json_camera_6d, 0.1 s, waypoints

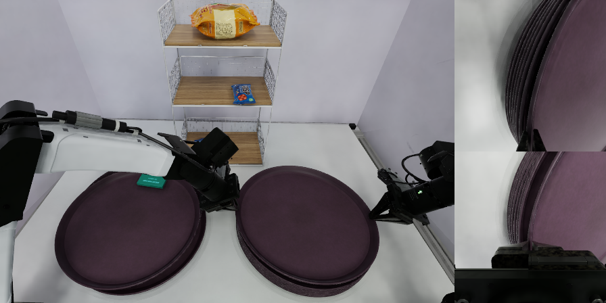R 371 162 581, -49 52 70, -86 -44 -26, 5. L 21 144 601, 51 58 63, 86 -38 -34, 5. Camera 589, 1 -75 -66
{"right": {"position": [0.371, 0.162, 0.581], "rotation": [-0.173, 0.730, -0.661, -0.857, -0.442, -0.265], "gripper": 0.005}, "left": {"position": [0.021, 0.144, 0.601], "rotation": [-0.040, -0.718, 0.695, 0.860, -0.379, -0.342], "gripper": 0.005}}

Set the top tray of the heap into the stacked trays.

{"right": {"position": [0.370, 0.167, 0.582], "rotation": [-0.157, 0.745, -0.648, -0.855, -0.431, -0.289], "gripper": 0.000}, "left": {"position": [0.024, 0.136, 0.600], "rotation": [-0.024, -0.753, 0.658, 0.859, -0.352, -0.372], "gripper": 0.000}}
